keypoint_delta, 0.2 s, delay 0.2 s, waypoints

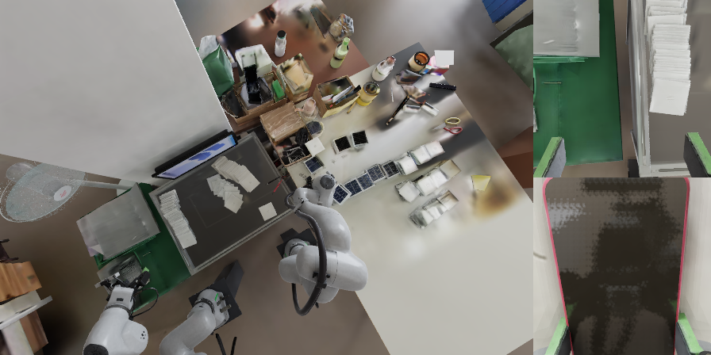R 275 1294 117, 0 100 1, 55 1 -83, 78. L -578 984 -293, -23 89 39, 86 0 51, 91. Camera 1364, 0 99 14, 100 0 0

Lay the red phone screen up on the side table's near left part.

R500501500495500510508498488
